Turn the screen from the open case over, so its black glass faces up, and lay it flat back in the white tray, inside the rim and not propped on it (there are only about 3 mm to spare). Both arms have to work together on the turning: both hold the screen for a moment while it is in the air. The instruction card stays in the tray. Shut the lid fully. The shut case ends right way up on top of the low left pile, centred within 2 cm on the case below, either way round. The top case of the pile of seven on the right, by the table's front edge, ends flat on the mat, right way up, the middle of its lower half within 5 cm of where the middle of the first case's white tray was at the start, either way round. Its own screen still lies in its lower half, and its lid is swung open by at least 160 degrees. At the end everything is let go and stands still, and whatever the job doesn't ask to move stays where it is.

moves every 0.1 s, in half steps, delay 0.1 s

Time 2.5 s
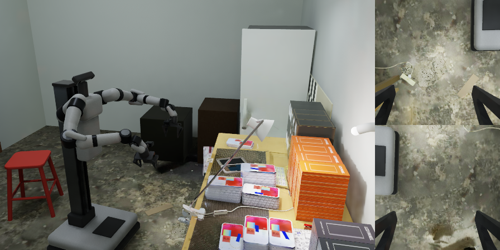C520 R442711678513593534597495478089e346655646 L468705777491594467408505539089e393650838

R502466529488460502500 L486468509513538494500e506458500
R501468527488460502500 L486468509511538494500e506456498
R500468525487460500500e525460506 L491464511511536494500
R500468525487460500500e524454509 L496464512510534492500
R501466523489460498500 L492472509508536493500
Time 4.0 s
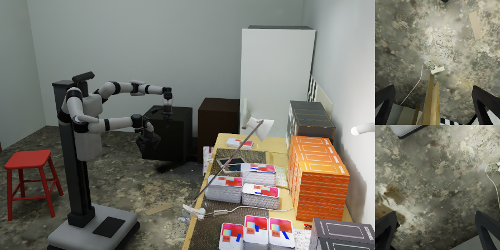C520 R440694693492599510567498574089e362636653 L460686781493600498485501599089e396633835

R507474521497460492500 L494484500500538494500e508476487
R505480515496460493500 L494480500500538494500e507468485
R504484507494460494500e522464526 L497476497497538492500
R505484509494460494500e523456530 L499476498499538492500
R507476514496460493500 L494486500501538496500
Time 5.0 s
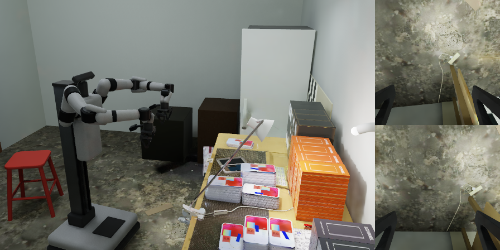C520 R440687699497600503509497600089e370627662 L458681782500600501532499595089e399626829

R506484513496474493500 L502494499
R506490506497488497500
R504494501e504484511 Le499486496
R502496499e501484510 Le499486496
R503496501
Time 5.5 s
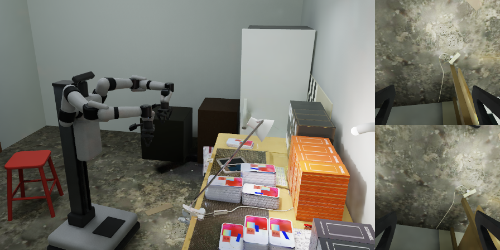C520 R440684701499600502496498600089e372624665 L458680782500600500532500595089e399624829

hold
hold
hold
hold
hold
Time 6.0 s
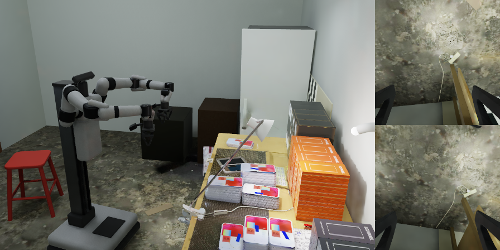C520 R441684701499600501495499600089e372623666 L458680782500600500532500595089e399623828

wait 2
B505500499
B510500499
B515500499
B518500500
B519500500
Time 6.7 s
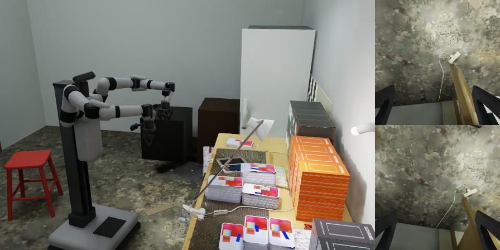C520 R442684700499600501495499600089e374622665 L460680781500600500532500595089e401623828

B519500500
B519501500
B519501500
B519501500
B519501500
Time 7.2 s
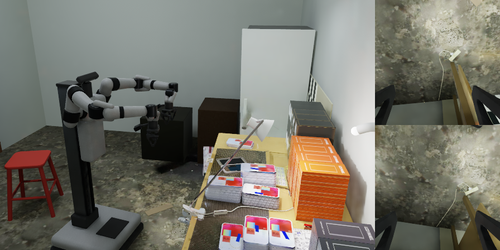C520 R448684698499600501495499600089e380622663 L466680779500600500532500595089e407623826

B519501500
B519501500
B519501500
B519501500
B519501500
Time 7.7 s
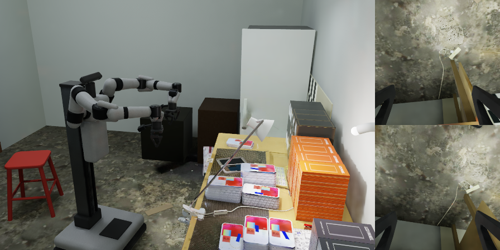C520 R454684696499600501495499600089e386622661 L472680777500600500532500595089e412623824

B519501500
B519502500
B519502500
B519502500
B519501500
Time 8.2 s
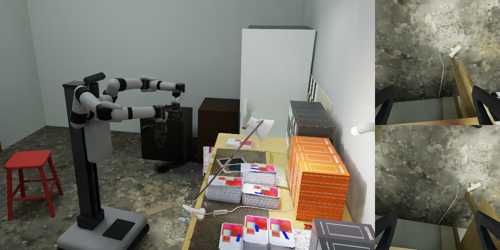C520 R460684694499600501495499600089e392622660 L477680776500600500532500595089e418623822

B519501500
B519501500
B519501500
B519501500
B519501500
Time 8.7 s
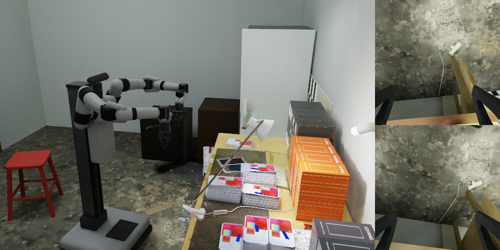C520 R466684692499600501495499600089e398622658 L483680774500600500532500595089e424623820

B519502500
B519502500
B519502500
B519501500
B519501500
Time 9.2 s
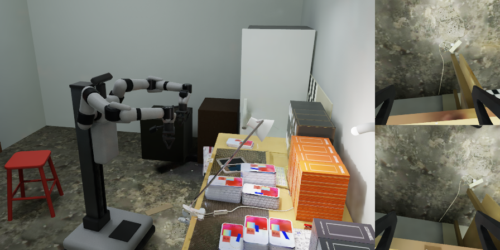C520 R472684691499600501495499600089e403622656 L489680772500600500532500595089e430623818

B519501500
B519501500
B519501500
B519501500
B519502500
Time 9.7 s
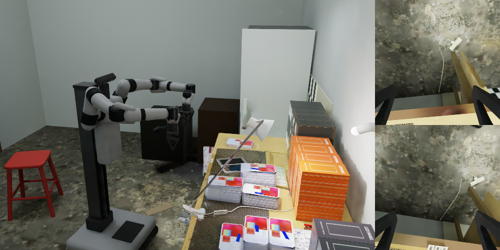C520 R478684689499600501495499600089e409622654 L495680770500600500532500595089e436623816

B519502500
B519502500
B519501500
B519501500
B519501500
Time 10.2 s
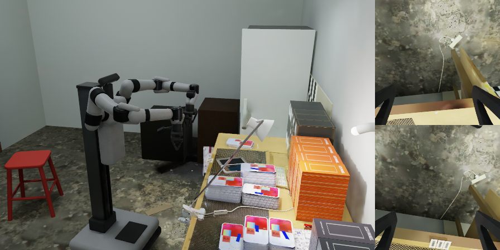C520 R483684687499600501495499600089e415622652 L501680768500600500532500595089e442623814

B519501500
B519501500
B519501500
B519501500
B519502500
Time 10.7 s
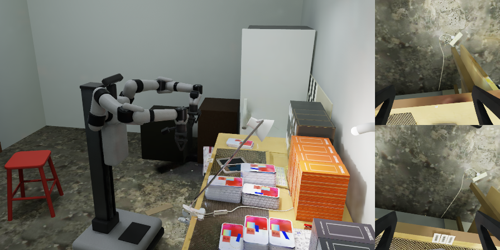C520 R489684685499600501495499600089e421622650 L507680766500600500532500595089e448623812

B519502500
B519502500
B519501500
B519501500
B519501500
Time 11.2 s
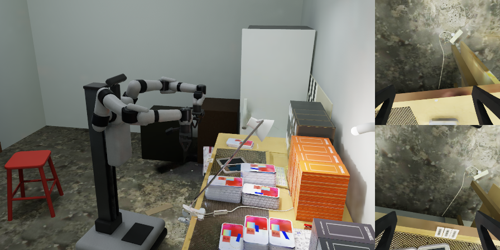C520 R495684683499600501495499600089e427622649 L513680765500600500532500595089e453623811

B519501500
B519501500
B519501500
B519502500
B519502500
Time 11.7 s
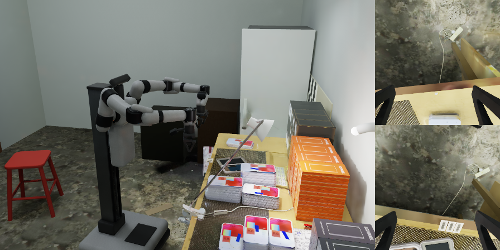C520 R501684681499600501495499600089e433622647 L518680763500600500532500595089e459623809

B520502500
B520501500
B520501500
B519501500
B519501500
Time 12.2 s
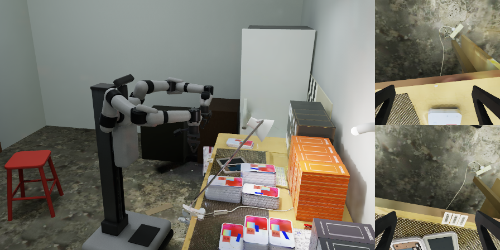C520 R507684680499600501495499600089e439622645 L525680761500600500532500595089e465623807

B519501500
B519501500
B519501500
B519502500
B519502500
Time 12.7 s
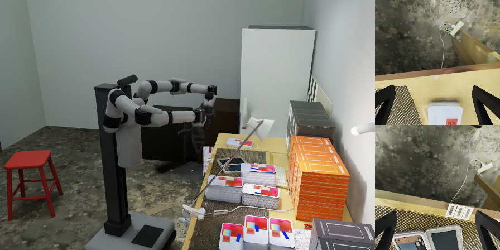C520 R513684678499600501495499600089e445622643 L530680759500600500532500595089e471623805

B519502500
B519501500
B519501500
B519501500
B519501500
